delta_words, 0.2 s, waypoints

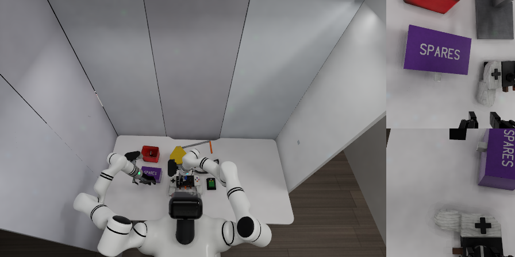R -66 1253 480, -22 98 -1, -6 -1 100, 27. L -224 1183 435, 37 93 1, 93 -37 0, 24. Camera 1337, 1 82 57, 100 -1 0

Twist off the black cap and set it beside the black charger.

R right 1 up 2 tipaway 0 close 7 L right 0 tipaway 0 close 1
